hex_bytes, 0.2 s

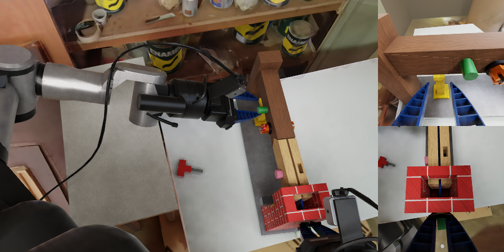R 231 622 60, -7 85 52, 99 1 11, 14. L 164 690 358, 92 38 9, 10 0 -100, 37. Camera 775, 0 91 41, 100 0 0

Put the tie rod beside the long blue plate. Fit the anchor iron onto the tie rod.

7E97FA816800800800FFF800800800800800800A19
